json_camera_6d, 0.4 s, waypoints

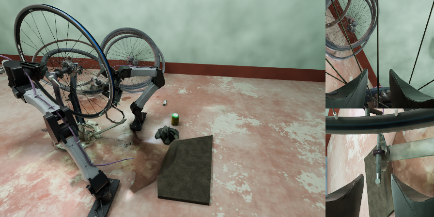R -268 -37 1007, -1 77 -64, -50 55 67, 36. L -624 -222 922, -7 -68 73, 32 -71 -63, 28. Camera 817, 0 -84 -54
{"right": {"position": [-0.268, -0.037, 1.007], "rotation": [-0.864, -0.330, -0.381, -0.504, 0.547, 0.669], "gripper": 0.036}, "left": {"position": [-0.624, -0.222, 0.922], "rotation": [-0.946, -0.188, -0.265, 0.318, -0.710, -0.628], "gripper": 0.028}}

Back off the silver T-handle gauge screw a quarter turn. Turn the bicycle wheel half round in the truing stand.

{"right": {"position": [-0.268, -0.037, 1.007], "rotation": [-0.866, -0.329, -0.377, -0.500, 0.542, 0.675], "gripper": 0.036}, "left": {"position": [-0.625, -0.221, 0.923], "rotation": [-0.945, -0.186, -0.268, 0.318, -0.711, -0.627], "gripper": 0.028}}
